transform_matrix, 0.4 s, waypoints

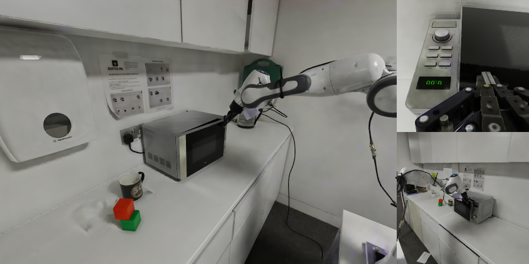R 778 -111 237, 53 1 -85, -3 100 0, 0. Camera 301 697 549, 60 -72 -36, -77 -64 0
matrix: -0.849 -0.027 0.528 0.778 -0.026 1.000 0.010 -0.111 -0.528 -0.005 -0.849 0.237; gripper: 0.000

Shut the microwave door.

matrix: -0.849 -0.041 0.526 0.793 -0.035 0.999 0.020 -0.112 -0.527 -0.001 -0.850 0.238
